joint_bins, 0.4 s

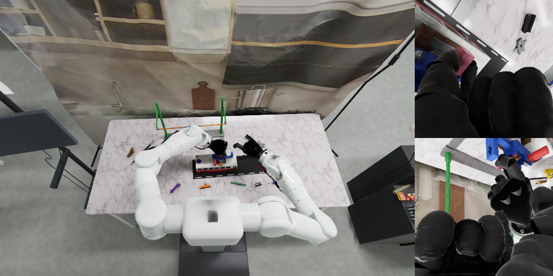R joints -103 -35 88 -119 -35 -19 9, 405 -153 261, -3 72 -69, -94 -26 -23, 45, tips -10 -132 203, -14 -177 193, -12 -132 120, 20 -127 119, 24 -145 107. L joints 17 -70 4 -65 91 -41 36, 467 -61 141, 1 1 -100, 0 -100 -1, 12, tips -6 147 204, -2 160 189, -15 134 118, 3 130 110, 11 131 104. Camera -185 2 1382, 52 1 -85, -2 -100 -2

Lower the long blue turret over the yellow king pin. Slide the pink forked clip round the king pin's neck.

128 128 128 128 128 128 128 124 128 128 128 128 128 128 128 128 128 128 128 128 128 128 128 127 128 130 129 129 130 131 0 128 128 128 128 128 128 128 128 128 128 128 128 128 128 128
